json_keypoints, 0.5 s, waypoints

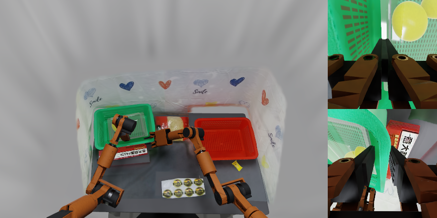R 543 135 102, 17 62 -77, -92 -18 -35, 19. L 567 248 79, 14 -3 -99, 97 19 13, 0. Camera 49 54 1330, 50 -1 -87, 1 -100 2
{"right": {"points": [522.3, 61.0, 193.7, 560.9, 138.6, 108.4, 524.6, 131.7, 94.7]}, "left": {"points": [550.8, 251.2, 197.7, 576.9, 249.5, 80.1, 557.4, 245.7, 77.6]}}

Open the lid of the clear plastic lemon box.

{"right": {"points": [521.9, 61.6, 193.7, 556.4, 138.4, 106.8, 528.2, 133.0, 96.2]}, "left": {"points": [561.8, 252.6, 196.6, 592.7, 251.7, 80.2, 573.4, 247.9, 76.8]}}
